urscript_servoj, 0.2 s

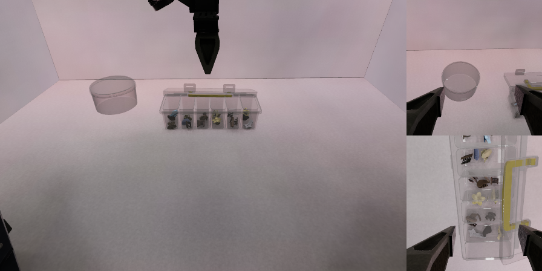R joints 35 37 -24 -2 77 -51, 420 6 165, 1 -1 -100, 100 -2 1, 60. L joints -5 -55 61 -5 19 0, 270 268 335, 90 -12 -42, -9 -99 10, 69. Camera -101 11 337, 81 1 -59, 1 -100 -1
servoj([0.6041, 0.6378, -0.4109, -0.0366, 1.3379, -0.8960]) # right
rq_move(34) # right
servoj([-0.0872, -0.9637, 1.0581, -0.0875, 0.3350, -0.0034]) # left
rq_move(0) # left

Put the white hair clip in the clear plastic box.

servoj([0.6145, 0.6325, -0.4045, -0.0361, 1.3348, -0.8990]) # right
rq_move(33) # right
